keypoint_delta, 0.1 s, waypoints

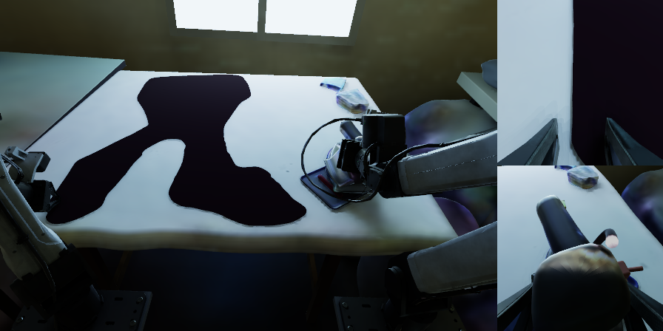R 280 420 555, 21 44 87, 97 0 -24, 71. L -466 523 484, 0 78 63, 100 -2 2, 39. Camera 542, 2 64 77, 100 -2 0

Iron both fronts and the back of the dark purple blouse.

R490468457498499502506499499 L499446490504500502495499503
